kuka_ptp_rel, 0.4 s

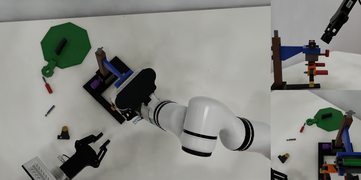R joints 47 106 -119 -118 34 94 36, 335 -8 214, 40 34 -85, 65 -76 1, 33. L joints 5 -99 149 60 -7 51 -11, 258 75 109, 62 -74 -24, -77 -64 -3, 21. Camera 111 -3 1038, 29 -3 -96, -9 -100 0

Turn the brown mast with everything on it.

R: PTP_REL {A1 9.04, A2 0.15, A3 8.58, A4 13.88, A5 4.97, A6 -1.41, A7 -6.98}
R: GRIP(34.1)
L: PTP_REL {A1 -0.01, A2 -0.05, A3 0.11, A4 -0.12, A5 0.04, A6 0.30, A7 -0.01}
L: GRIP(19.4)
